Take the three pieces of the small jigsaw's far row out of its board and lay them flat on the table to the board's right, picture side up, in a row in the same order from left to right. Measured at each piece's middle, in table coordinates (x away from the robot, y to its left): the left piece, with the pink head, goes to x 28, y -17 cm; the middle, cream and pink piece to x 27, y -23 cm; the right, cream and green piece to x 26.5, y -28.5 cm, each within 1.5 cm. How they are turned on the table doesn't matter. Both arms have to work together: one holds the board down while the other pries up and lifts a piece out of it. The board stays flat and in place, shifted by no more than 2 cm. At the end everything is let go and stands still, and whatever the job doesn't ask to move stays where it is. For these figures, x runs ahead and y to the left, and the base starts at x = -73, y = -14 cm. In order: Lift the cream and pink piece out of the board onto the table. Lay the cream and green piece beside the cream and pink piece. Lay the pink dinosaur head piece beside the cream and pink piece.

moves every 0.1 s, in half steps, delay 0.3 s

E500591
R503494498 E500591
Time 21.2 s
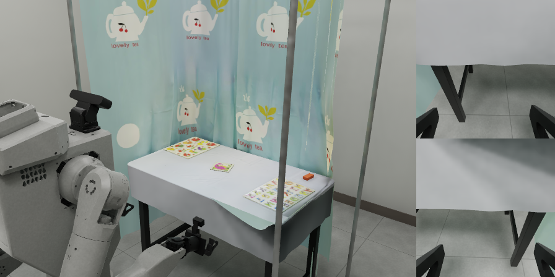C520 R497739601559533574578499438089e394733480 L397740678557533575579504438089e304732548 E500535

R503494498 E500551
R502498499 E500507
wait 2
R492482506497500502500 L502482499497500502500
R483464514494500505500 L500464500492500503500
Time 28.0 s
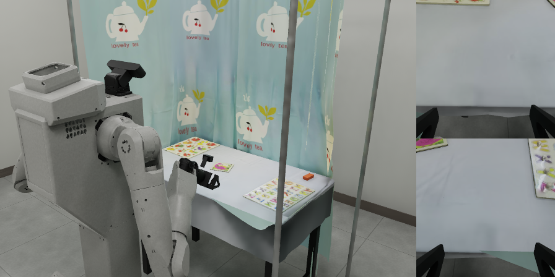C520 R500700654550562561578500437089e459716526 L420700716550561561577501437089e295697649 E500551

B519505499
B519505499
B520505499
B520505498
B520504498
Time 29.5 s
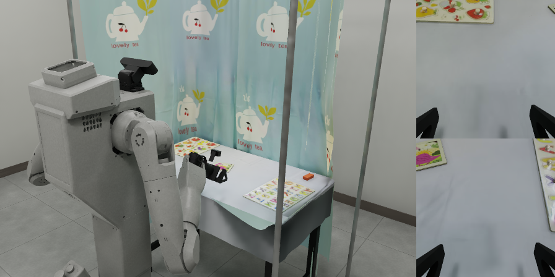C520 R509700669550562561577500436089e468716541 L430700732550561561577501436089e304697666 E500551

B519505499
B519505499
B519505499
B519504499
B520504499
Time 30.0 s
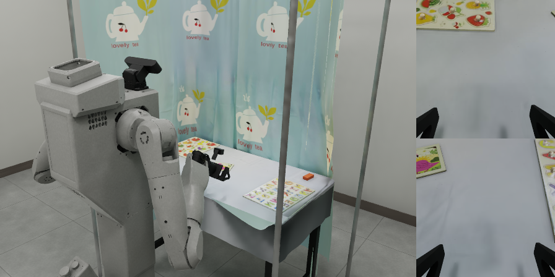C520 R513700674550562561577500436089e470716546 L434700738551561561577501436089e308697672 E500551

B520504499
B520505499
B520505499
B519505499
B519505499
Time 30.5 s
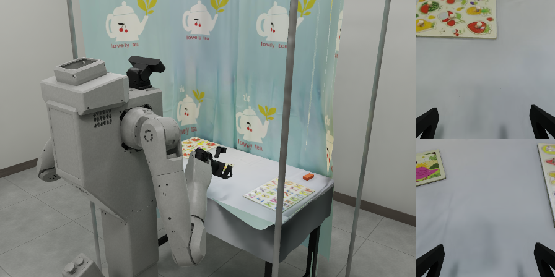C520 R516700679550562560577500436089e473716552 L437700743551561561576501436089e311697677 E500551

B519505499
B519504498
B520504498
B520504498
B520505499
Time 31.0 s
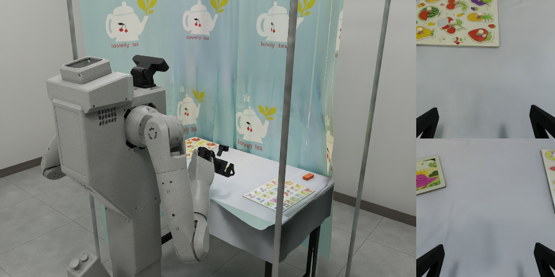C520 R519700685551562560577500436089e476716557 L440700748551561561576501435089e314697683 E500551

B520505499
B515504499
B510503500
B505502500
hold
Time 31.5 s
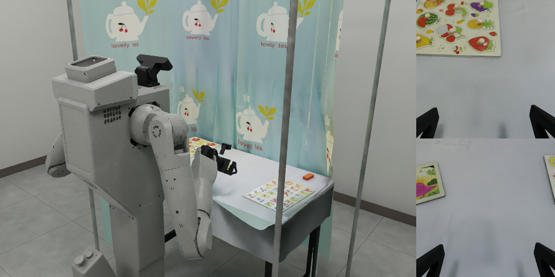C520 R522700690551562560576500435089e479716562 L443700753551561561576501435089e317697688 E500551

hold
hold
R500498518495498504500 L516498494500504500500
R500500537488496508500 L532500488500510500500
R504498560490490506500 L553500482498518501500
R508480543488496505500 L531486497501510502500e500424534
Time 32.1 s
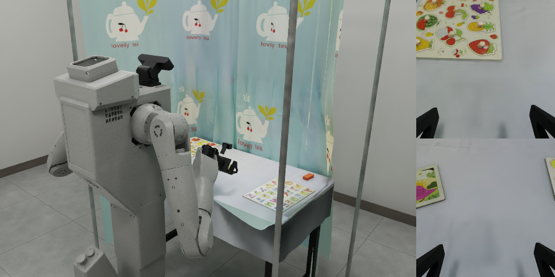C520 R523700691550562560577500436089e480715564 L445700755551561561576501435089e318696690 E500551

R512480548493496504500 L538480499503510500500e507424539
R505484530488500505500 L524482501503508500500
R499484533490498503500 L526488496501510502500
R500482550488496508460 L539484496503512500460
R500488571489492509460 L560494481500518500460
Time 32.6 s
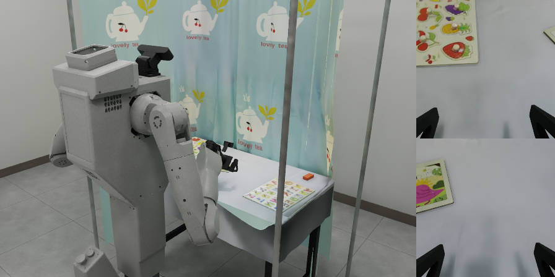C520 R523703701544570556580498439089e486705571 L454702750558562554569500427089e319686695 E500551

R510480552488498505469 L540482495502512499464
R510474536490500503490 L527478504502506499484
R499482548485496510500 L539484493503512500500
R497490571486490512500 L560496478500520500500
R511478553487496506500 L543484492502512499500
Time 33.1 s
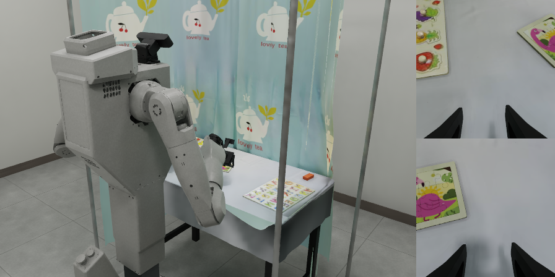C520 R524703712539576551582497443044e493692581 L464703748563561548560500420040e324675699 E500551

R517468538490500501500 L531476508503506497500
R503482547484498506500 L540484495502510499500
R489494570481492511500 L557498478498518501500
R499486569485494510500 L558486485500516500500
R510476573485494507500 L560480494502516499500
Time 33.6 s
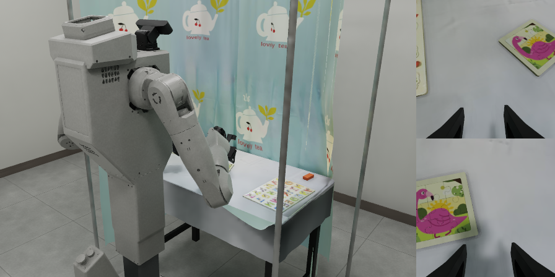C520 R524704722531584544585497447044e500678592 L473704744568561541551501414039e330665702 E500551

R501488575482492510500 L563484494502518499500
R491494570483492511500e554428588 L556490492502516499500
R498498565484494509500e554422591 L550496497502514499500
R501496560487494506500e547430583 L541504499502512499500e538492507
R501492554491496505500e537444574 L535508501502510499500e534500506
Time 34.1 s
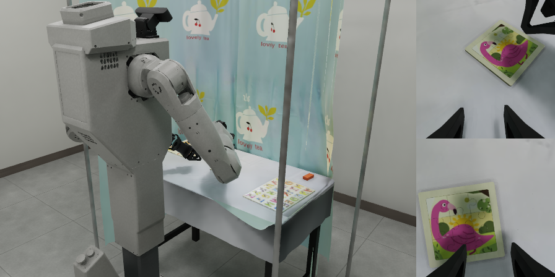C520 R521707735520592533588498453044e509661609 L486706739574561529536500407039e340657705 E500551

R502492546493496504500 L530508501502508499500
R500492537494496502500 L526506499500506500500
R492498525495498504500e520466536 L518502503500504500500
R487502519494496505500e523462533 L515500503500504500500
R498496520492496506500 L513502502500504500500
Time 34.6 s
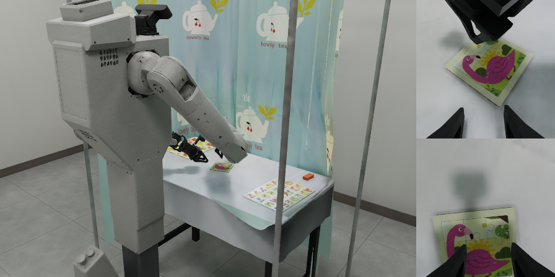C520 R521708746514596524590497457044e518649625 L495708738576561522527501404039e348657707 E500551

R507490523491496505500 L513506502502504499500
R504488523491496505500e533440548 L513506502502504499500
R494492524491494505500e534434550 L513506502500506500500
R501486523 L510500502
R513480518 L507494505
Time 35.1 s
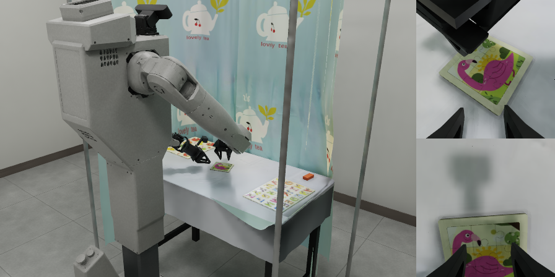C520 R519712748508599515592499460044e522642633 L498710738577561519524501403039e351657709 E500551

R505486509 L503492503
R498496504 L501494502
L503496500
R496498501 L500496500
R497496500 L500496500
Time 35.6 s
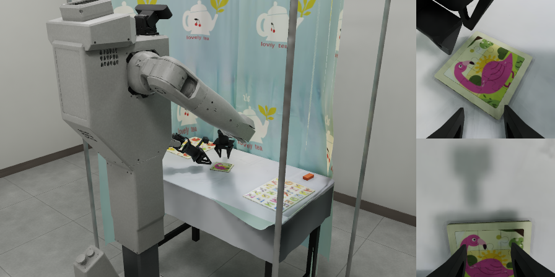C520 R519710752505599513592500462044e527635639 L499711738577561517521500402039e352657710 E500551

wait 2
R502506499 L512506498
R500514497 L523514496
R497518497e515476508 L530520495
R499522496e520468512 L532518494
R507512499498498501500 L520516496
R519496513 L507514499
R515496508 L495516497
